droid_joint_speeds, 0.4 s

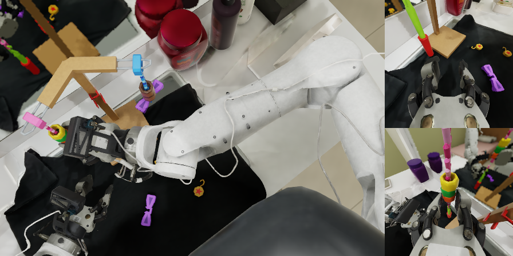R joints -10 -63 -7 -106 -13 37 2, 483 114 241, 70 68 -21, 70 -72 0, 30. L joints 18 -30 27 -96 31 -8 27, 394 142 60, 46 -82 -35, -86 -50 4, 43. Camera 211 -7 980, 17 -13 -98, -61 -79 0

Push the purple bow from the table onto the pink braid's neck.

[0.00, 0.00, 0.00, 0.00, 0.00, 0.00, 0.00, 1.00, 0.01, 0.28, 0.11, -0.71, 0.04, 0.59, -0.47, 0.63]
